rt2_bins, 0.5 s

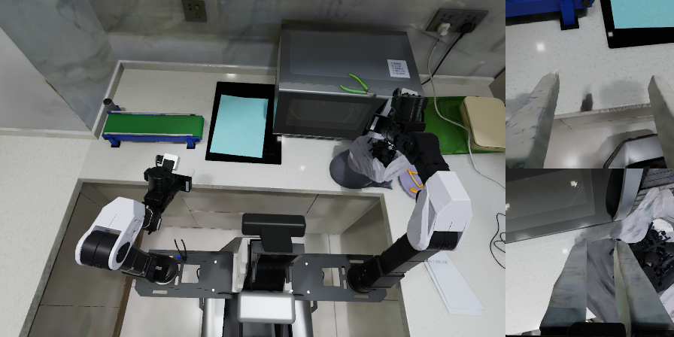R 418 -340 304, 76 -14 -64, -25 -96 -9, 23. L 306 283 146, 85 -17 -51, -19 -98 0, 65. Camera -105 49 970, 46 0 -89, 3 -100 2

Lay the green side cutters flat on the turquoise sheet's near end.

0 151 132 141 122 108 195 194 128 128 128 128 128 128 91
